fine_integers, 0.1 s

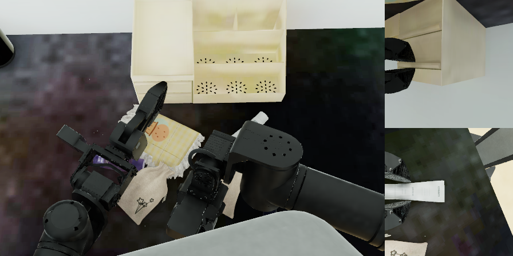R 230 12 18, -36 19 -91, 45 89 0, 33. L 517 64 117, 87 -49 0, 0 0 100, 9. Camera 147 8 883, 34 -1 -94, -2 -100 0
23016,1220,1815,-6322,-26542,-1379,3317,51658,6374,11683,14139,8249,8205,867

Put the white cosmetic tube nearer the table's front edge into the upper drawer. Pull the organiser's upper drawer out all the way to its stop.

22935,1328,1821,-6225,-26568,-1361,1232,51660,6372,11678,14136,8251,8211,0
